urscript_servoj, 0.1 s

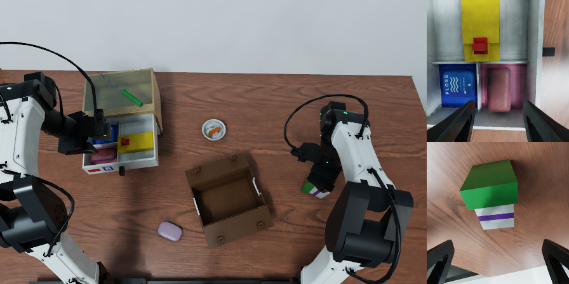R joints -9 107 82 -72 16 -64, 304 -353 112, -16 -25 -95, 82 -58 2, 90. L joints 16 113 105 -84 19 100, 367 307 183, 9 -30 -95, -99 -14 -5, 48. Camera 18 -35 879, 46 1 -89, 2 -100 -1
servoj([-0.1647, 1.8670, 1.4372, -1.2591, 0.2794, -1.1176]) # right
rq_move(4) # right
servoj([0.2832, 1.9649, 1.8370, -1.4598, 0.3324, 1.7450]) # left
rq_move(121) # left

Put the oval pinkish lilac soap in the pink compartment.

servoj([-0.1868, 1.8319, 1.4463, -1.2739, 0.2300, -0.9821]) # right
rq_move(0) # right
servoj([0.2650, 1.7934, 1.6384, -1.4331, 0.3284, 1.7752]) # left
rq_move(119) # left
